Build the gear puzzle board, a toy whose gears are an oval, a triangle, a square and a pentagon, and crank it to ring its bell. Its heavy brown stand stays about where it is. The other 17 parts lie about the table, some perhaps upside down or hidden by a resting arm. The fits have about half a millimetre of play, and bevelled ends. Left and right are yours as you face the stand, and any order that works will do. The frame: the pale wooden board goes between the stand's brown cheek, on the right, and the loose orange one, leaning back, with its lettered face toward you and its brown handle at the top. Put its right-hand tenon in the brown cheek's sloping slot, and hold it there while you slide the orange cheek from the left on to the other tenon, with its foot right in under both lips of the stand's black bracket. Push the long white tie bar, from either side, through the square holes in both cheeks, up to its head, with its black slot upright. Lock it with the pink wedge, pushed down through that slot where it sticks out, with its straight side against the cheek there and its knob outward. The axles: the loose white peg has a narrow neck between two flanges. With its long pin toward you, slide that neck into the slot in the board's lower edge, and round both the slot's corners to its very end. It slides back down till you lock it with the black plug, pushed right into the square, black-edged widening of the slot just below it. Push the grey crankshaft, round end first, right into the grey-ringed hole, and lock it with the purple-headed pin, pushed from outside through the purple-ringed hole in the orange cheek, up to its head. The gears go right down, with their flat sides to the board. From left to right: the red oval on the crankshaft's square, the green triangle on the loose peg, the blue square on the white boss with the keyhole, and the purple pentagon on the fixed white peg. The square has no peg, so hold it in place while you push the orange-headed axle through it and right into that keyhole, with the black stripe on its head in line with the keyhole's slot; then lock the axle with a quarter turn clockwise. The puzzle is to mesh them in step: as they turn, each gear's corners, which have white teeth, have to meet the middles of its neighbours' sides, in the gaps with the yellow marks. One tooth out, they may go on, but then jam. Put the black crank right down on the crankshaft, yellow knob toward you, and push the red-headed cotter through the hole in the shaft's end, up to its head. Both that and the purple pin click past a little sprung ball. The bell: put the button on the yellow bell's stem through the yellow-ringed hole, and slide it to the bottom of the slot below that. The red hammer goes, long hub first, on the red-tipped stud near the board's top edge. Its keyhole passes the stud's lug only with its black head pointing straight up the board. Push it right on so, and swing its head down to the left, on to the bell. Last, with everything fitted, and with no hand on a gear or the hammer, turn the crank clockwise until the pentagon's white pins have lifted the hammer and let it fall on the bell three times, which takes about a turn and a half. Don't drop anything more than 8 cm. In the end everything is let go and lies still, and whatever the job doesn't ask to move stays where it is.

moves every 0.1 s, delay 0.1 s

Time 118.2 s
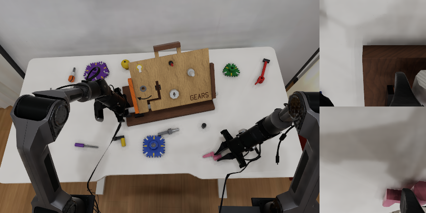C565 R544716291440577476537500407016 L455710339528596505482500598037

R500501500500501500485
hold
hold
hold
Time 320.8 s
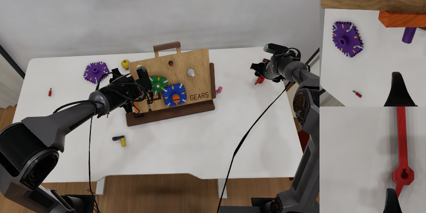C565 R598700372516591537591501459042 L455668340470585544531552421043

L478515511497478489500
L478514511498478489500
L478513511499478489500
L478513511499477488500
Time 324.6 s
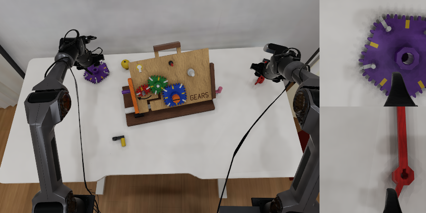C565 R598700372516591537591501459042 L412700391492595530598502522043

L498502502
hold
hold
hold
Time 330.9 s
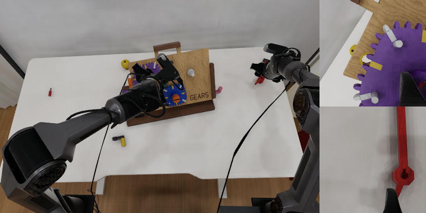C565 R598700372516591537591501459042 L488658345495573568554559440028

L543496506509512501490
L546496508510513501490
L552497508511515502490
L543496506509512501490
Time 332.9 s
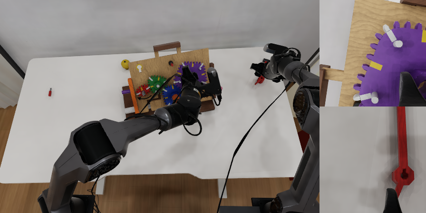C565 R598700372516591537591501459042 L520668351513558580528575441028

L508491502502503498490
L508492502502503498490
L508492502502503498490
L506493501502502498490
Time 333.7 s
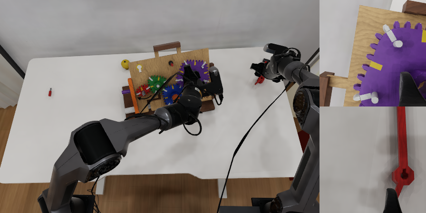C565 R598700372516591537591501459042 L522666352516556581528576441028

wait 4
L501501501
L501503502
L501503501
L500504501
L500505500
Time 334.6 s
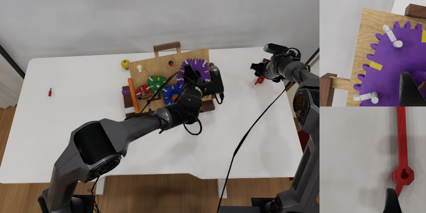C565 R598700372516591537591501459042 L523665352517556581529576442028

L500505500
L500505500
L500505500
L499505500
L500503500
hold
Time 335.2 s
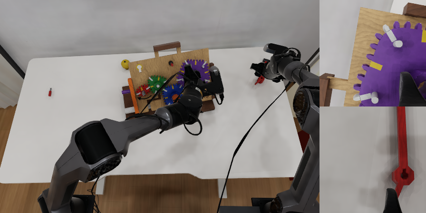C565 R598700372516591537591501459042 L523666352517556581529576442028

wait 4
L500500499
L500500498
L499501500
L499502501
L499502502
L498503503
L498503503
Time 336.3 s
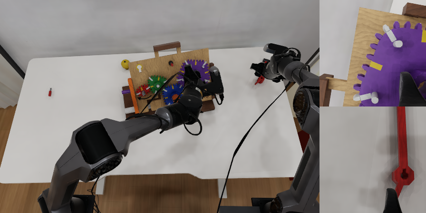C565 R598700372516591537591501459042 L523667353517556581528576442028

L499503503
L499503503
L499502503
L499502504
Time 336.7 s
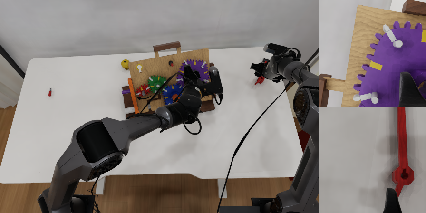C565 R598700372516591537591501459042 L522668354517556581528576441028

L498502504
L498504505499500500490
L497506506
L497507506
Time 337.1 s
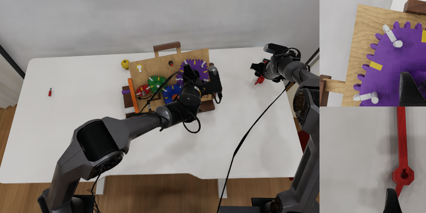C565 R598700372516591537591501459042 L522669355517556581528576441028

L497506506
L497507507
L497506506
L497505505
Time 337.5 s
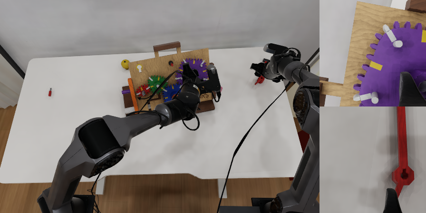C565 R598700372516591537591501459042 L522670357517557581528575441028

L498504503
L498504503
L498505505
L498506506
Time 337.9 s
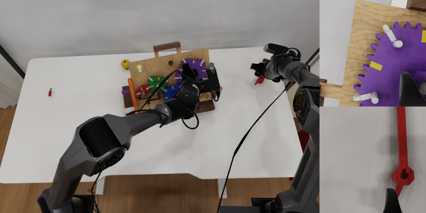C565 R598700372516591537591501459042 L521671358517557581528575441028

L497505505
L497504503
L498502502
L499502501
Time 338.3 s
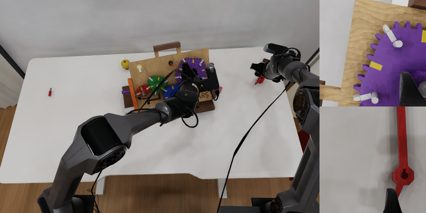C565 R598700372516591537591501459042 L521672359518557580528576441028

L498502501
L498502501
L498502501
L498502501
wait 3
L498504501499499501490
L496506501
L496505501
L496505501
L496505501
L496505501
L496505501
L497505501
L497505501
L497504501
L497504501
L497504501
L501501499
L504498497500501500490
L504497497500501500516
L505497497500501500516
L505497497500501500513
L506494496
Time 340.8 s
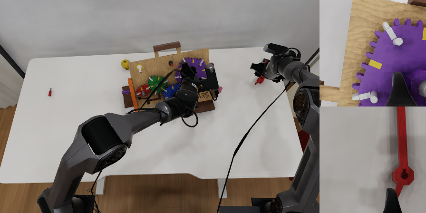C565 R598700372516591537591501459042 L521673359517557580527576440043

L506494496
L506494497
L505494497
L504495497
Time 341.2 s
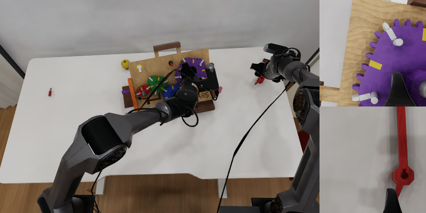C565 R598700372516591537591501459042 L521673359517557580527575440043

L504496497
L504496497
L503496498
L501497499
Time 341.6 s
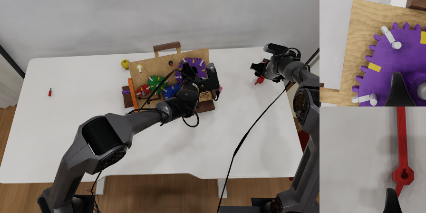C565 R598700372516591537591501459042 L522672359518557580527575440043

L500497500
L499498500
L499498500
L500498500
L500498500
hold
L497493490
L495487480
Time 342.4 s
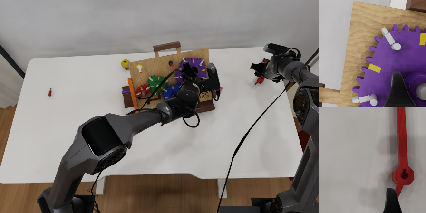C565 R598700372516591537591501459042 L522671358518557580527575440043

L485491472495498498523
L476497470490497496523
L475502475489496495511
L472510477486495493500
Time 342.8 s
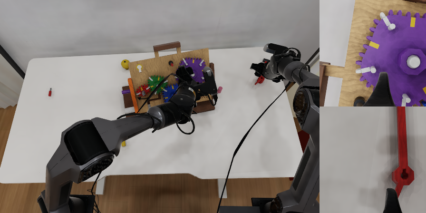C565 R598700372516591537591501459042 L515667349517562577531570436065

L468514479484495491500
L475514484487497492500
L474513483487496491500
L472513480486495489500
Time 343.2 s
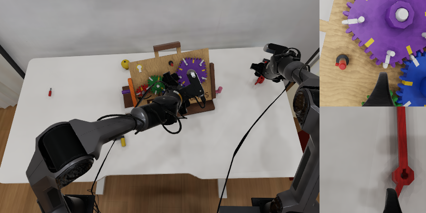C565 R598700372516591537591501459042 L506670343518571568541558429065

L479510484489496491500
L478510482488494489500
L475509478487493487500
L481507483490495490500
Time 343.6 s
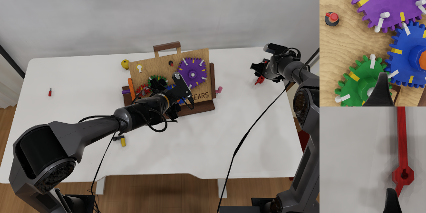C565 R598700372516591537591501459042 L497672336521578559552543426065

L481508481490494488500
L479508477489493487500
L478511472487491484500
L479513471486490483500
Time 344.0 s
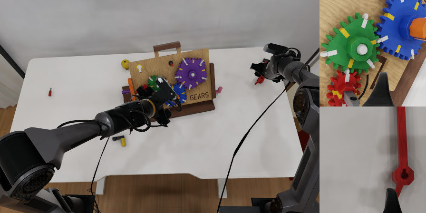C565 R598700372516591537591501459042 L489673328526582551564525427065

L482515473487488483500
L483516476488487483500
L482519480490484484500
L481520483491483485500
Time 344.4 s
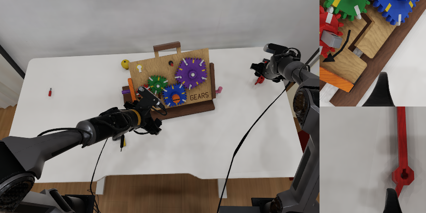C565 R598700372516591537591501459042 L482679318533584542576502436065

L480521486492481487500
L479521487492480487500
L479521486492478487500
L480521484492478487500
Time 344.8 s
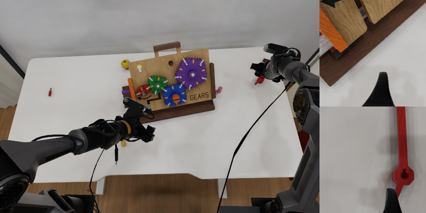C565 R598700372516591537591501459042 L475686312534585540587487453065

L484521482493478488500
L486521482495478489500
L484523481499477494500
L481527480501476499500
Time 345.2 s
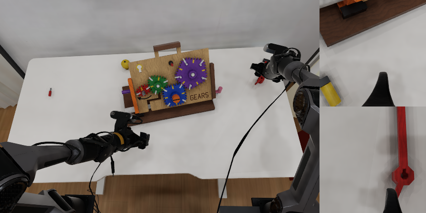C565 R598700372516591537591501459042 L471691306535584542593474474065

L474528485504477506500
L469526490507478511500
L466522497509481515500
L465519501510483517500
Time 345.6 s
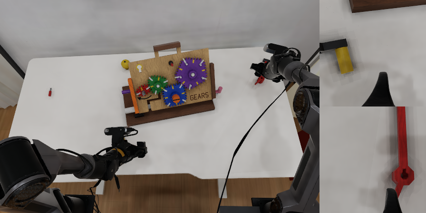C565 R598700372516591537591501459042 L465699300520584551598478497065

L473512503508489513500
L474509504508491513500
L476507504508492513500
L476507504508492514500
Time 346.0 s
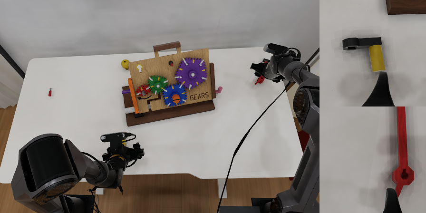C565 R598700372516591537591501459042 L457704300500580560599492510065

L482504504507494511500
L484502504506496509500
L485501504506497509500
L485501504506497509500
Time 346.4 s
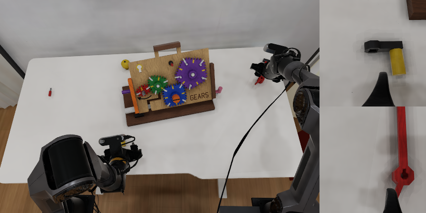C565 R598700372516591537591501459042 L454705301491577564599499515065

L485500503506497510500
L485500503506496510500
L485500503505497510500
L488499503504498507500
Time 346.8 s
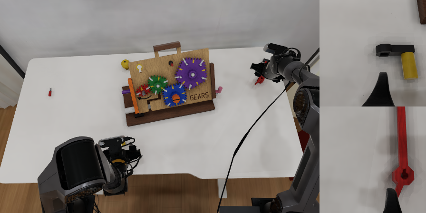C565 R598700372516591537591501459042 L451705301482572567598506520065

L490499503503499505500
L492499503503500504500
L493499502502500504500
L494499502502500504500
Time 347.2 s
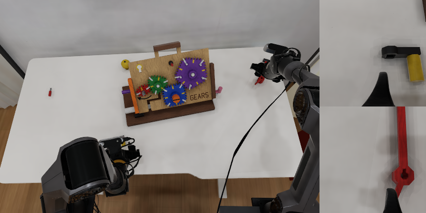C565 R598700372516591537591501459042 L450705301481572567598507520065

L494499502502500504500
L495499502502500503500
L496500502
L498500501
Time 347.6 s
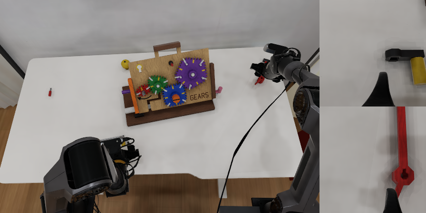C565 R598700372516591537591501459042 L449705302479570569597509521065

hold
hold
hold
L497507508
L494512515
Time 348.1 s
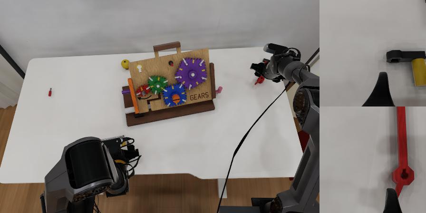C565 R598700372516591537591501459042 L448705302478569569597510521065

L494513516500499499500
L497512515
L498511513
L498510512
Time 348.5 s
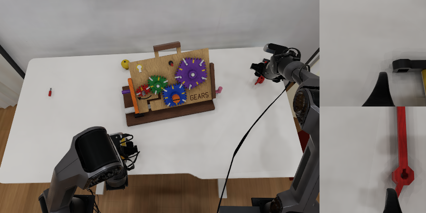C565 R598700372516591537591501459042 L446710307477569568597511521065

L498509510
L499507508
L499506507
L499506507
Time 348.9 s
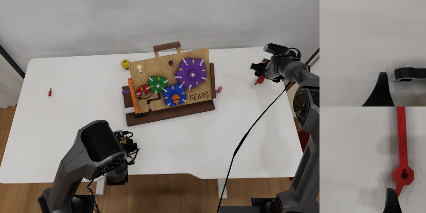C565 R598700372516591537591501459042 L445713310478570568597511521065

L498506507
L499505506
L499503504
L500501502
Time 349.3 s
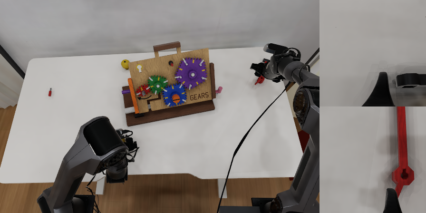C565 R598700372516591537591501459042 L445714312478570568597511521065

hold
hold
hold
hold
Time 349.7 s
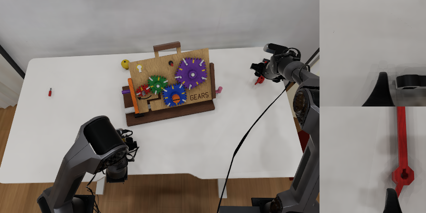C565 R598700372516591537591501459042 L445714312478570568597510521065

L500500501500500500460
L500500501500500500460
L500500500500500500460
L501500500500500500460
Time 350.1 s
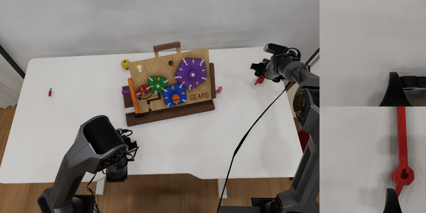C565 R598700372516591537591501459042 L445714312478570568597510521048

L501500500500500500460
L501500500500500500460
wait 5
L500487499
L500475499499499499490
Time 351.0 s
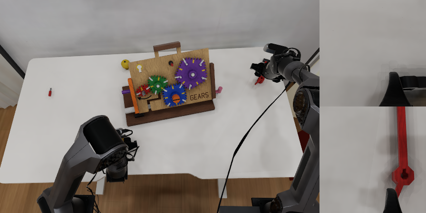C565 R598700372516591537591501459042 L445714312478569569597509521048

L508473500496498492490
L513478499493496485490
L517488500491495481490
L519494502490495479490
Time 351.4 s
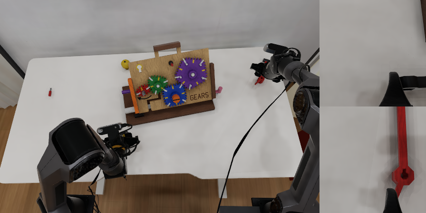C565 R598700372516591537591501459042 L450705313485575565597497525048

L522494504490496478490
L526491506491496476490
L527486507491497476490
L527482508491497476490
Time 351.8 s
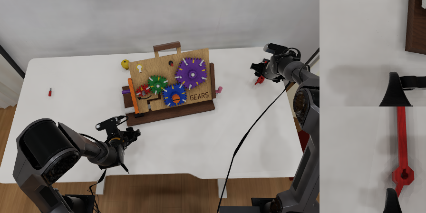C565 R598700372516591537591501459042 L456703315501583556592477532048

L526476510490498477490
L526471511489499477490
L527465515487501479490
L528460519486502480490
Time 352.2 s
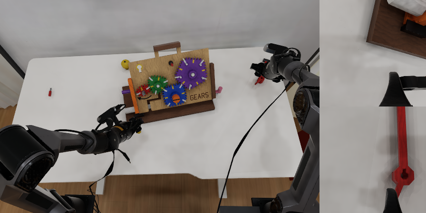C565 R598700372516591537591501459042 L466695319522586546582458539048

L528454525483506487490
L526449529481509492490
L521446527482511503490
L517448523484513511490
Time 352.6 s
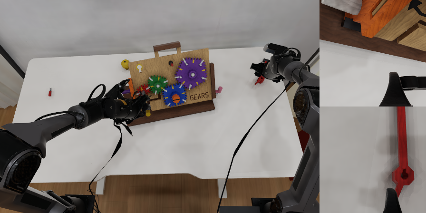C565 R598700372516591537591501459042 L477677331537589528579454540048

L507470515488508512490
L499489508492504510490
L495502504495502507490
L496504504496501505490
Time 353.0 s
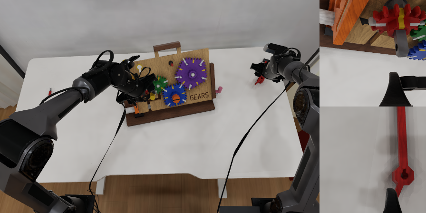C565 R598700372516591537591501459042 L480670337529594517586466538048

L496502505498501504490
L496501506498501503490
L495501507499501503490
L495500505499500503490
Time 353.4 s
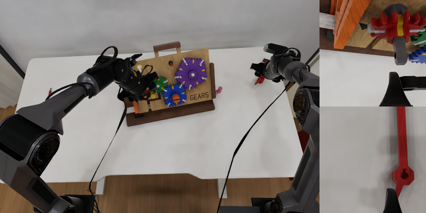C565 R598700372516591537591501459042 L480670338528595516587468538048

L494500503
L494500501
L495501500
L495501499
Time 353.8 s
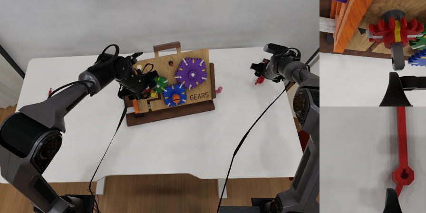C565 R598700372516591537591501459042 L480670339527595516588469537048

L495500499
L496500500
L497500500
hold
hold
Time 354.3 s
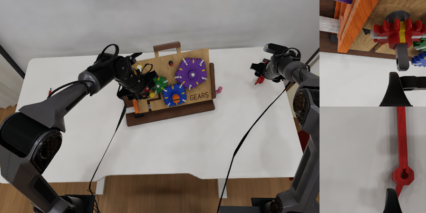C565 R598700372516591537591501459042 L479670339525595515588471538048

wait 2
L500501501
L501502501501500500490
L501503502
L501503503503499500490
L502503503
L502503502
L503501501
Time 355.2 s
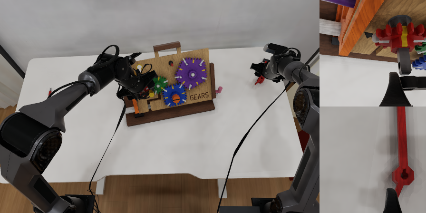C565 R598700372516591537591501459042 L479671340525595517587471539048

L503501500
L503501500
L503501500
L502500499
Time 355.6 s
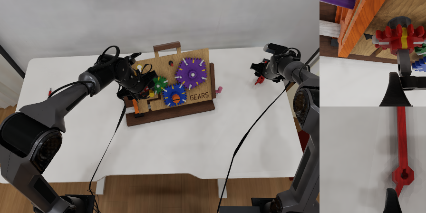C565 R598700372516591537591501459042 L479671340525595518587470538048

hold
hold
hold
hold
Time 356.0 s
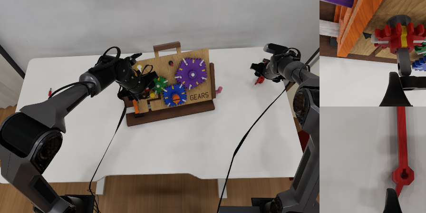C565 R598700372516591537591501459042 L479672340525595518587470538048

L500499501
L499499501
L499499502
L499500503
L499501504
L499501505
L498502506
L498502506
L498503507
L497504508
L496505509
L495507511502500501490
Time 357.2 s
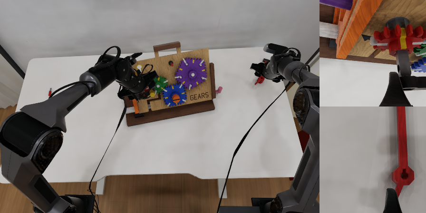C565 R598700372516591537591501459042 L479672341525595518588470538048

L496508512
L496509514
L500500500500500500490
hold
L499501502
L499502502
L499499499
L500497497
L500495495
L500493494500499499490
